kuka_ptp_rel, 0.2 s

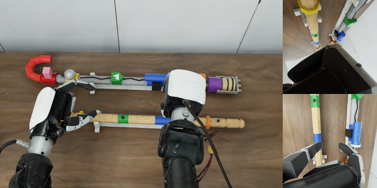R joints -35 19 -1 -5 -114 17 59, 520 -46 92, 14 15 -98, 99 -4 14, 37, tips -6 128 181, -7 183 178, -16 124 109, -30 128 112, -51 130 118. L joints -18 1 7 -19 41 25 -32, 494 127 136, 28 -87 -41, 92 12 38, 44, tips 49 129 169, 46 192 165, 39 129 100, 54 130 101, 76 130 103. Camera 150 8 844, 46 0 -89, 1 -100 0

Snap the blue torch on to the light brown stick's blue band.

R: PTP_REL {A1 -5.70, A2 -1.03, A3 -2.95, A4 8.33, A5 1.05, A6 0.95, A7 -2.35}
R: GRIP(36.7)
L: PTP_REL {A1 -2.94, A2 -2.23, A3 -0.44, A4 2.37, A5 8.47, A6 -0.09, A7 -2.97}
L: GRIP(43.2)
